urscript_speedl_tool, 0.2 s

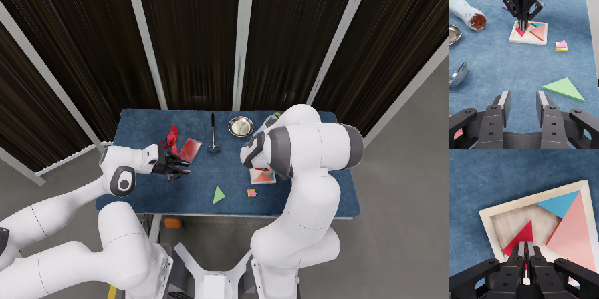R 197 1098 594, 0 100 0, -21 0 -98, 1. L -156 981 519, 80 57 16, 20 0 -98, 28. Camera 1127, 1 85 53, 100 -1 0

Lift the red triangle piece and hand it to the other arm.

speedl(in_tool([-0.012, 0.001, 0.000, -0.01, 0.00, -0.65]), a=5) # right
rq_move(255) # right
speedl(in_tool([0.000, 0.000, 0.000, 0.00, 0.00, 0.00]), a=5) # left
rq_move(171) # left
